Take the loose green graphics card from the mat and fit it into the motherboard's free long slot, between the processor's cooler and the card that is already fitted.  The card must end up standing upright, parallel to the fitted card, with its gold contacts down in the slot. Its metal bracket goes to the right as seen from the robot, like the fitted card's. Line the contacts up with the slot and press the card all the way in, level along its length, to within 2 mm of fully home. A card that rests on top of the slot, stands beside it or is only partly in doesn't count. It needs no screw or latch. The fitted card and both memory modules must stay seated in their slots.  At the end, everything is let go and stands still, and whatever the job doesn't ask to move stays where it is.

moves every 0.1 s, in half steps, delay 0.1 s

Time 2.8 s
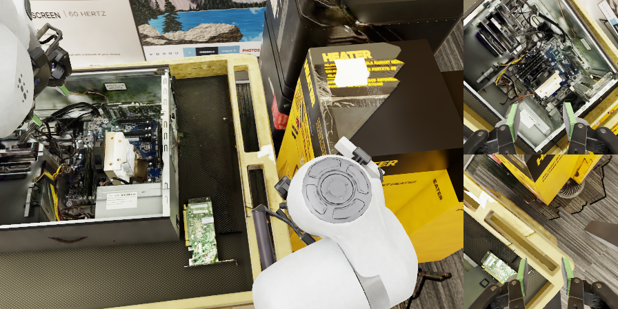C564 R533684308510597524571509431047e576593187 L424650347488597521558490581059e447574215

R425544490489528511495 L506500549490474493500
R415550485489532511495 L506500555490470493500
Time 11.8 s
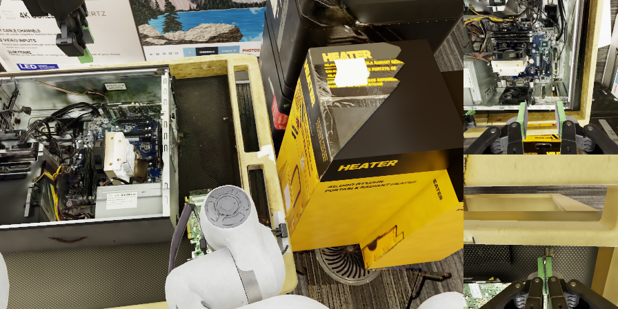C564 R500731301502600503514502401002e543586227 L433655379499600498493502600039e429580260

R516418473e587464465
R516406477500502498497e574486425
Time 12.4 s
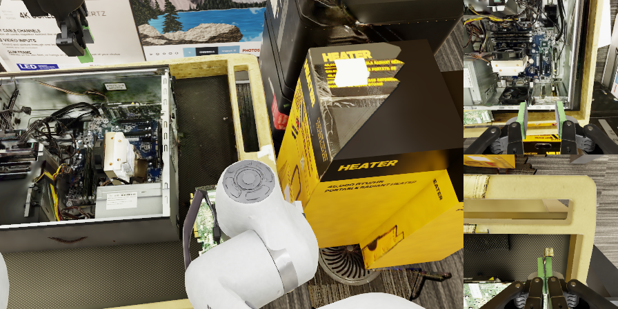C564 R505712297501600496516496401002e561579221 L433655379500600498493502600039e429580260

R494358574550474470497
R492362578553472468497
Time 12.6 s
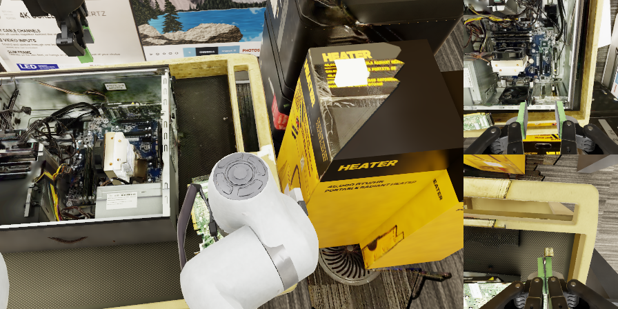C564 R506704301506600503522502402002e562581214 L433655379500600498493502600039e429580260

R490368579553470468497
R488372581551470468497
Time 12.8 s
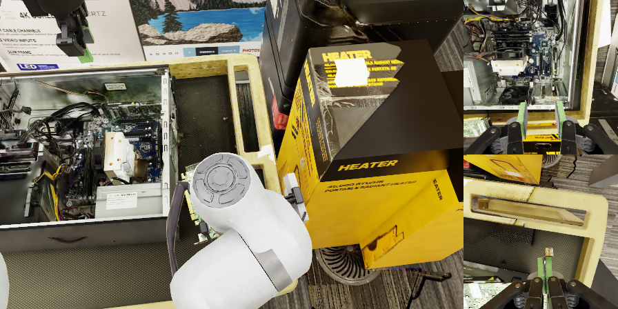C564 R505697306512598514529510405002e561584208 L433655379500600498493502600039e429580260

R485380585551470468497
R481384587549470468497
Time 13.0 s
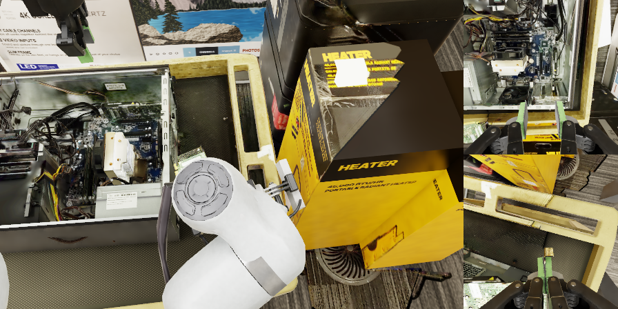C564 R505690311516596524538517409002e560586204 L433655379500600498493502600039e429580260

R473394588549470466497
R465402590551468466497
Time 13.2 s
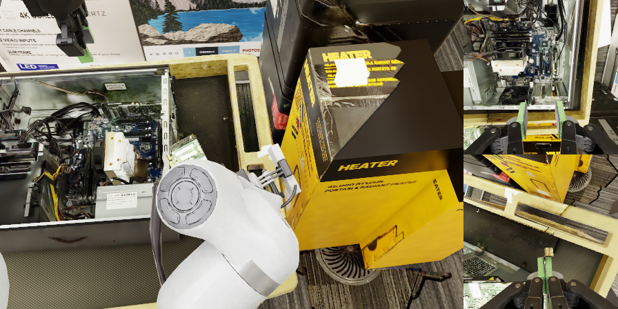C564 R504684317520592534546521414002e558588202 L433655379500600498493502600039e429580260

R455410593553468468497
R449418594553468468497
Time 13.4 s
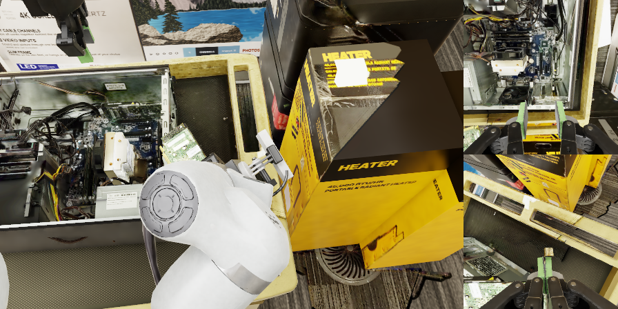C564 R502680322523587543555525420002e555590201 L433655379500600498493502600039e429580260

R441426594553468466497
R435432595555468466497
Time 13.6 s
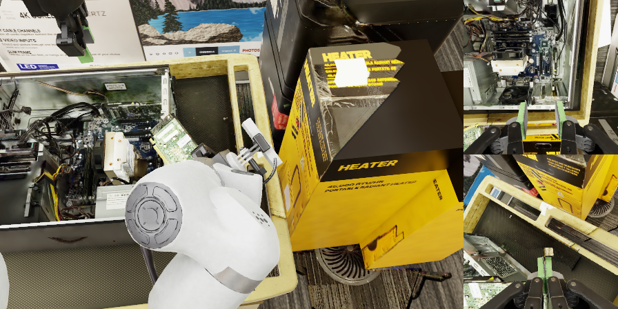C564 R499677328524582553563528427002e551592201 L433655379500600498493502600039e429580260

R449442570544478473497
R447448570544478473497
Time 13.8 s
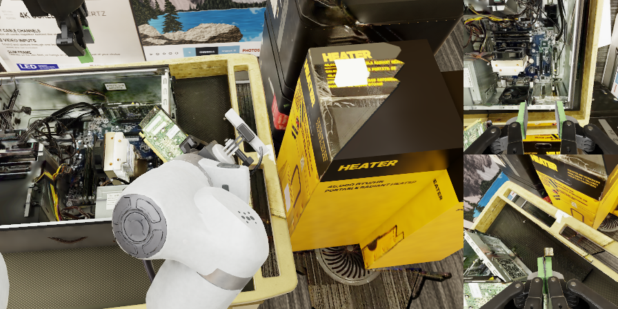C564 R496675334524575561570530435002e547595201 L433655379500600498493502600039e429580260

R440450572546476471497
R443452562540480477497
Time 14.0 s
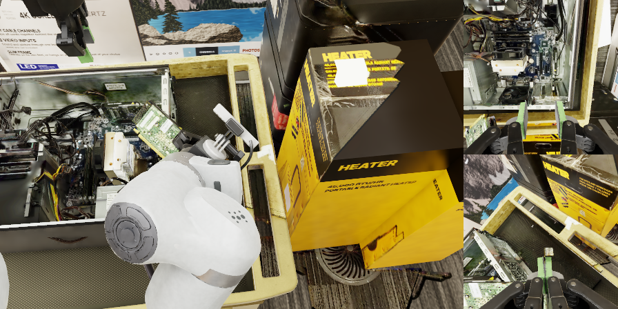C564 R493673338524570567574531441002e543598201 L433655379500600498493502600039e429580260

R439456568542478473497
R434456575544476471497e415610482
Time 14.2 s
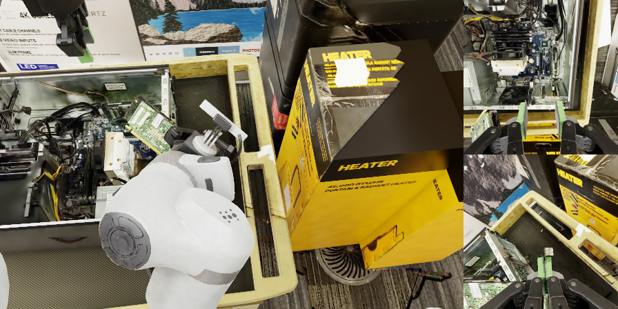C564 R490672343523565573579531447002e539601201 L433655379500600498493502600039e429580260

R441458562540480475497e425602482
R437460567544480473497
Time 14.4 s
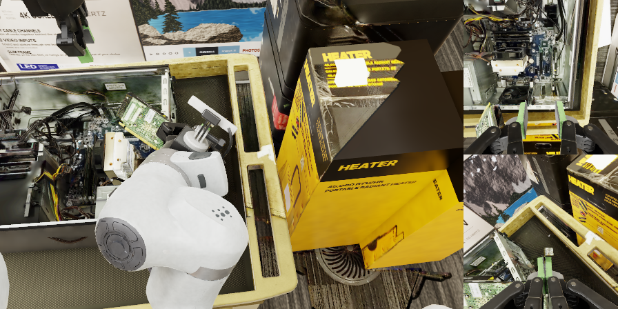C564 R487671347522560577583530453002e535604202 L433655379500600498493502600039e429580260

R430460573548476472497
R437464559542480475497
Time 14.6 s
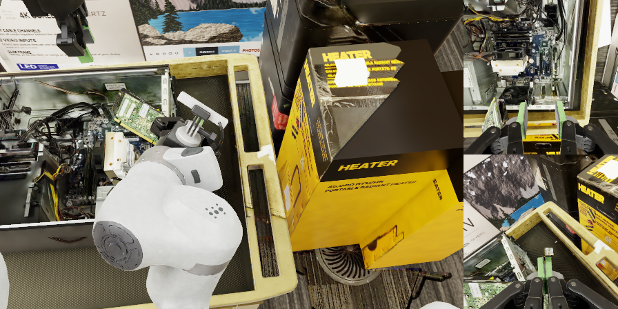C564 R484670351520554582587529459002e531608202 L433655379500600498493502600039e429580260

R435466567544478473497
R428466571544476471497
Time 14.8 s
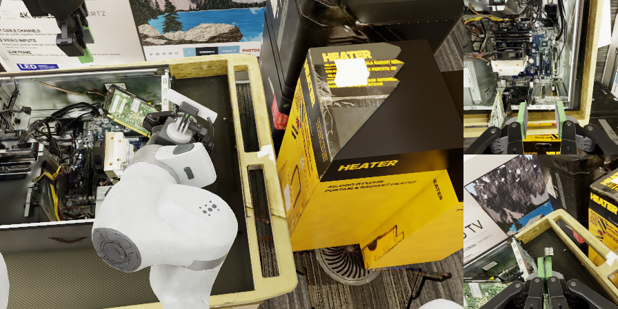C564 R480669355518547586590528466002e527613203 L433655379500600498493502600039e429580260

R435468559540478475497
R431472565542476473497
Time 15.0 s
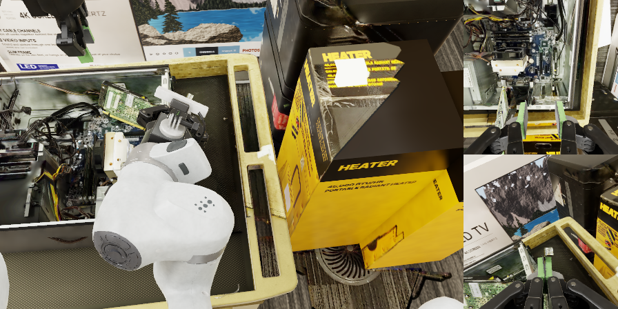C564 R477668360515540590593526473002e524618204 L433655379500600498493502600039e429580260

R425474568544474471497
R432478555538478475497
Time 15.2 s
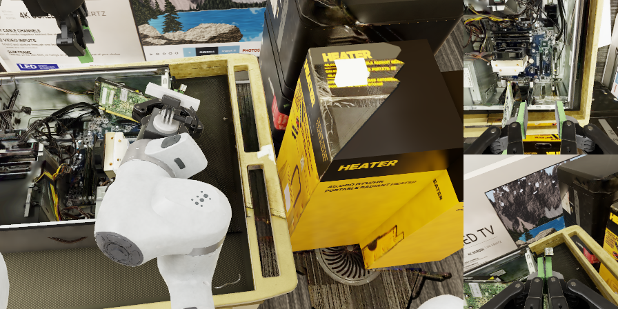C564 R474667364512534593595523479002e520623206 L433655379500600498493502600039e429580260

R431480559540478475497
R432484555538478475497
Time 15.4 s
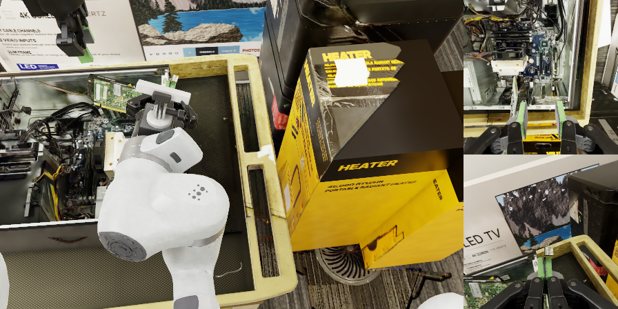C564 R471666368509527596597520486002e517628208 L433655379500600498493502600039e429580260

R432484553538478475497
R443490540532482480497
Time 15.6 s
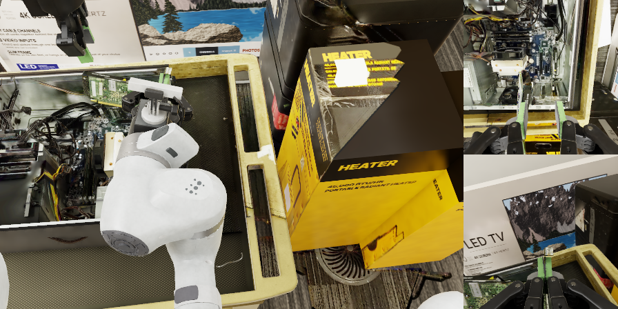C564 R468665372505522598598516491002e514634210 L433655379500600498493502600039e429580260

R447492534529484482497
R450492526527486486497
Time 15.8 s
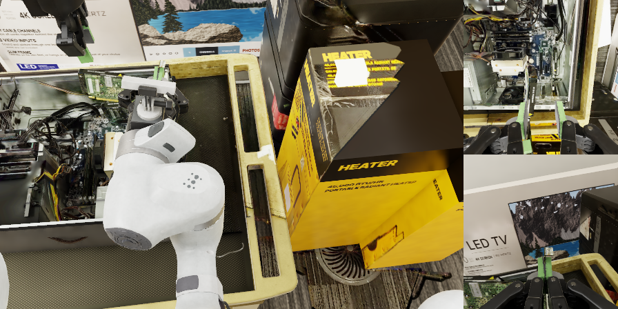C564 R465665375503517599599512495002e512639212 L433655379500600498493502600039e429580260

R452490522525486488497
R454488521523486488497
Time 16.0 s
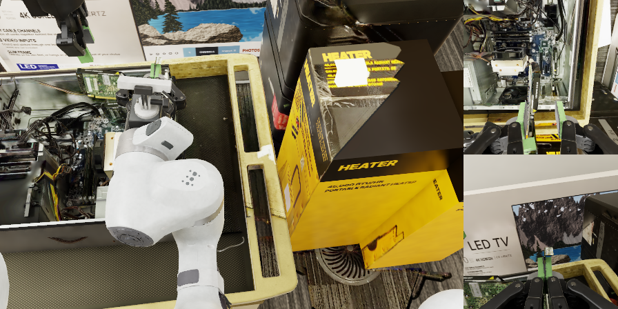C564 R463665377501514599600509498002e511642214 L433655379500600498493502600039e429580260

R458490519523488490497
R460492519521488490497
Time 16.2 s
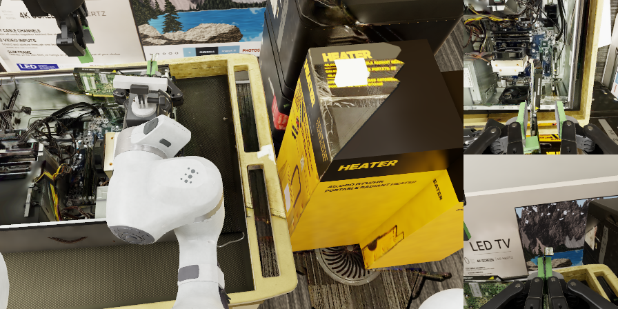C564 R462664379499511599600508500002e510645215 L433655379500600498493502600039e429580260

R463494517521488492497
R461496517521488492497
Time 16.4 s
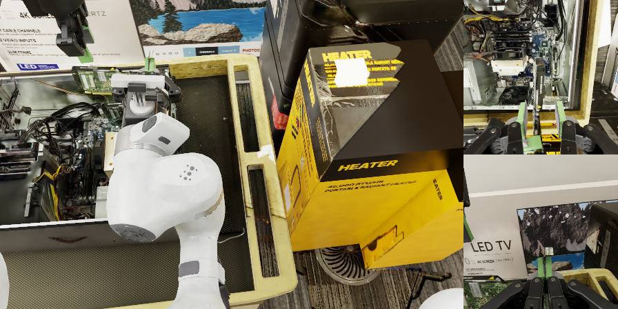C564 R461663380497509600600506502002e509647217 L433655379500600498493502600039e429580260

R465498513519490491497
R469500508517492493497
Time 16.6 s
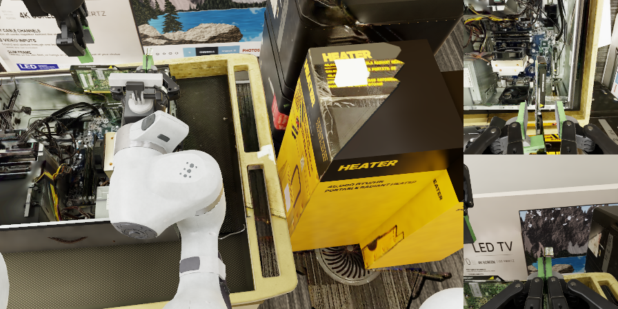C564 R460663381496508600600504504002e509649218 L433655379500600498493502600039e429580260

R472502504514492495497
R474502500514492497497
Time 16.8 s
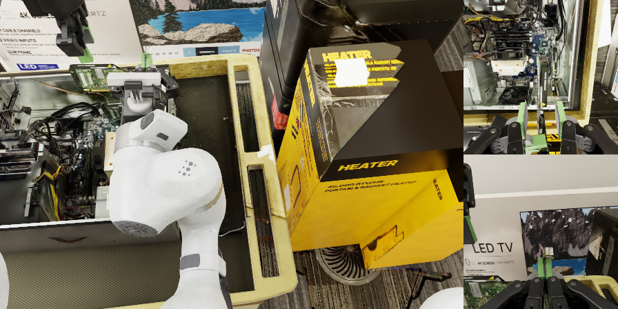C564 R459663382495506600600503504002e508650219 L433655379500600498493502600039e429580260

R476500498512494497497
R478500498512494499497e498542504
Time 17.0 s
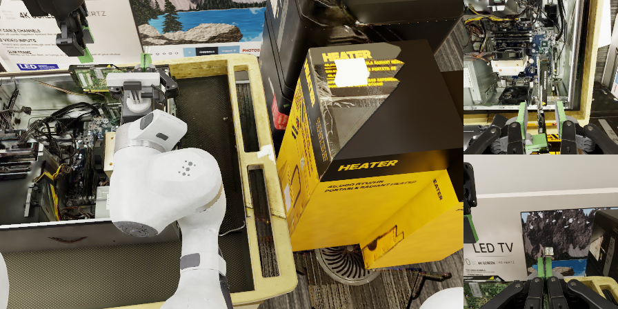C564 R459663382495506600600503505002e508651219 L433655379500600498493502600039e429580260

R482502501512496499497
R488506501510496499497
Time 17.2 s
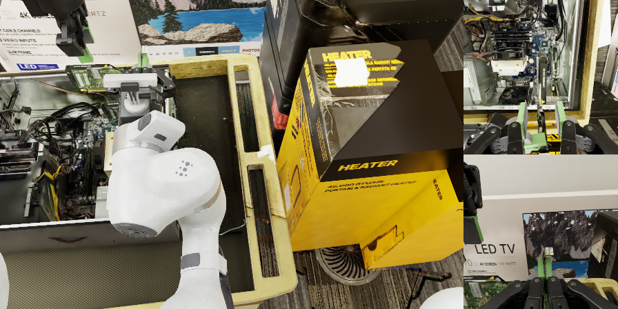C564 R457662382494504600600503506002e508652219 L433655379500600498493502600039e429580260

R496508504506498496497
R500508504
